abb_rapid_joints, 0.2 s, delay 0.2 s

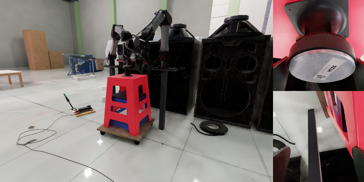R joints 172 93 49 -38 5 0, -249 -264 583, -14 12 -98, 16 98 9, 87. L joints -120 133 109 -67 0 40, -189 -58 593, 1 2 -100, -34 94 1, 86. Camera -1141 -804 684, 80 55 -24, 57 -82 0
T_ROB_R: MoveAbsJ [171.9,92.7,49.2,-37.6,5.4,0.1], vmax, fine, tool0;
T_ROB_R: g_MoveTo 87.0;
T_ROB_L: MoveAbsJ [-119.9,133.2,109.3,-67.1,-0.3,40.0], vmax, fine, tool0;
T_ROB_L: g_MoveTo 86.4;

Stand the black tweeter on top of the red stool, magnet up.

T_ROB_L: MoveAbsJ [-120.5,127.5,116.1,-80.1,-0.3,39.5], vmax, fine, tool0;
T_ROB_L: g_MoveTo 87.0;
